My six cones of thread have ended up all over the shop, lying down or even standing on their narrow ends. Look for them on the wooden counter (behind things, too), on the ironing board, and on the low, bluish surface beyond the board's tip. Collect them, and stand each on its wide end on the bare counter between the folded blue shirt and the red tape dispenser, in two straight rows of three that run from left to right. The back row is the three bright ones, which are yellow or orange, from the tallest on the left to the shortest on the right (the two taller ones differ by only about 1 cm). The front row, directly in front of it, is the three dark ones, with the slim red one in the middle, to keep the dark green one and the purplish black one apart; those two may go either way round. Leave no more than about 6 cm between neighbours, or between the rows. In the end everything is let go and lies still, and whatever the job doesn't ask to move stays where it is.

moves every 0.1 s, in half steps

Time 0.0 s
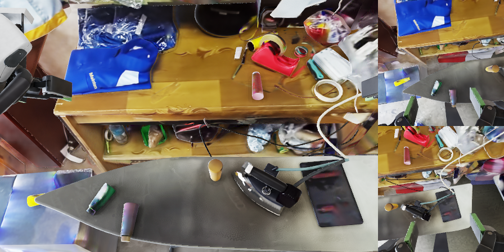C558 R583613333503589546600499494088e560566186 L421613342503589545600498497088e431567193

R498494516494506503472
R494488533488512503472
R479512573482518502474
R464540599480524502483
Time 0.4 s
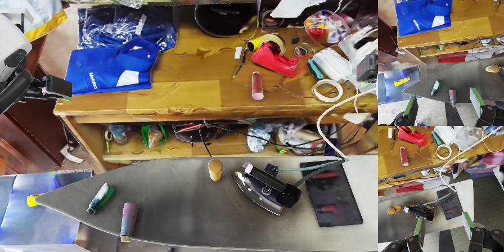C558 R580614342506593537599500484063e560556198 L421613342503589545600498497088e431567193

R457568612486522502493
R461566608492516501500
R460566600498514502500
R458570600498514500500
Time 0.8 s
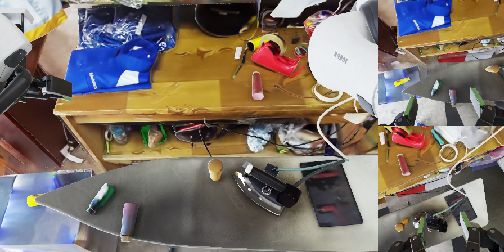C558 R571629363508595531596501472060e560542227 L421613342503589545600498497088e431567193

R458574604500512500500
R460574604502512498500
R460572604504512498500
R458574602504512498500
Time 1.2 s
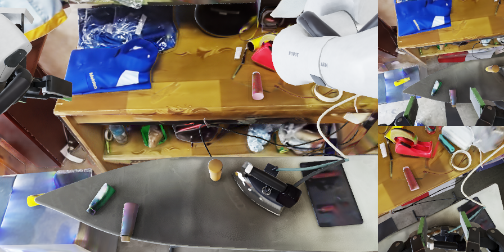C558 R562645384512594531593501464060e561540255 L421613342503589545600498497088e431567193

R458574604506512497500
R460574604507512495500
R456572604511512495500
R456572604511512495500
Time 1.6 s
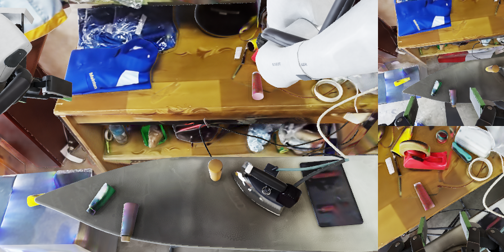C558 R553661405516592535590501456060e564547281 L421613342503589545600498497088e431567193

R457572606515512492500
R459570606517512490500
R457570606521514487500
R459570606520514485500
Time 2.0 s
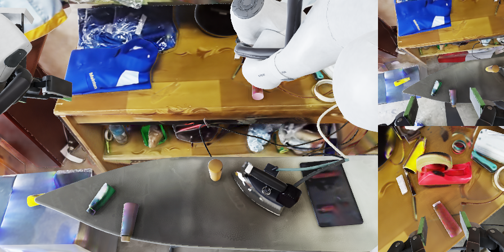C558 R544676426526586544585501448060e559562302 L421613342503589545600498497088e431567193

R459568610526514481500
R459568610528516480500
R461566610537518473500
R465562609540518469500
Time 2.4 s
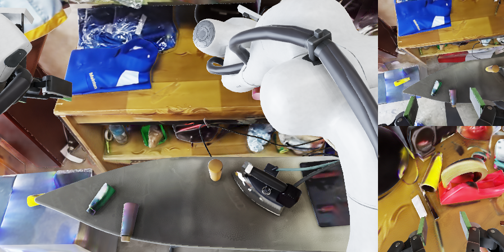C558 R536691447545569557578500438060e544586316 L421613342503589545600498497088e431567193

R475544592546518462500
R489532574544518462500
R506508552535512472500
R511502537522508481500
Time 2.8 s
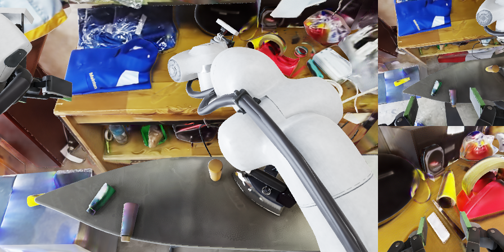C558 R534697459565539565571500430060e531613320 L421613342503589545600498497088e431567193

R515492520509504491500
R503496508
R496502499
hold
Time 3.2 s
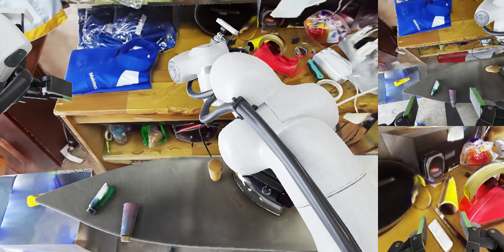C558 R535696461567535566570500429060e531618321 L421613342503589545600498497088e431567193

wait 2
R504502501498498500500
R509504505498498498500
R511508509498498496500
R511508511495496493500
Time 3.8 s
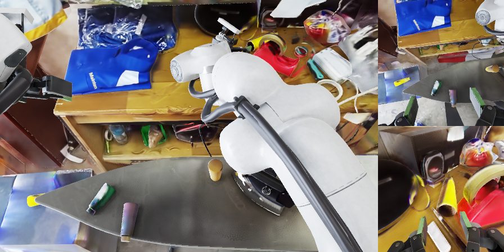C558 R537697462567536565571497429060e532619321 L421613342503589545600498497088e431567193

R509508511495494489500
R511504511495494489500
R509504509497494490500
R507506507495494491500
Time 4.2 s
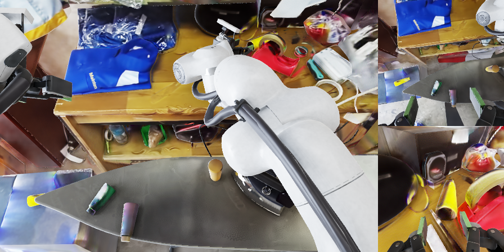C558 R539698463567533566573488432060e533622321 L421613342503589545600498497088e431567193

R509506509493494489500
R511504509493494489500
R509504509497496492500
R507504507497496494500
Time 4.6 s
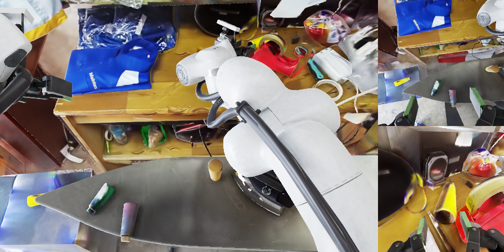C558 R541699464567532567574481435060e534623322 L421613342503589545600498497088e431567193

R507504509497496492500
R511504509497496492500
R511508511497496494500
R509506511
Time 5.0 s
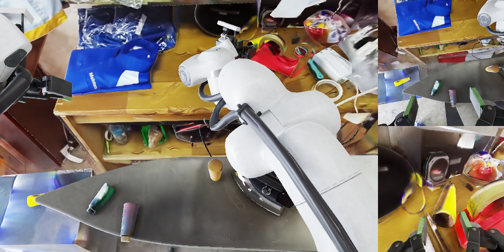C558 R543700465567530567574476437060e535626322 L421613342503589545600498497088e431567193

R505504509
R505506507
R505508509
R507508511
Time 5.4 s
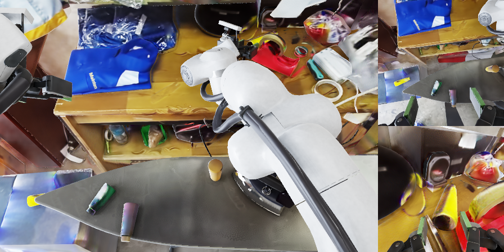C558 R545701467567530568574476437060e536629322 L421613342503589545600498497088e431567193

R507506509
R503506508
R503506508
R505508507
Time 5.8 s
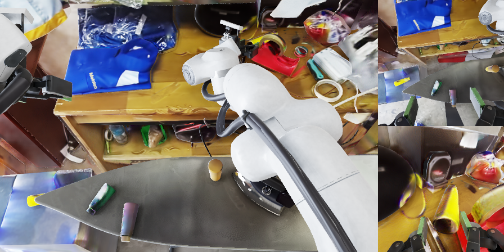C558 R545702469567530568574476438060e538633322 L421613342503589545600498497088e431567193

R505510505
R507510505
R509510507
R509508507
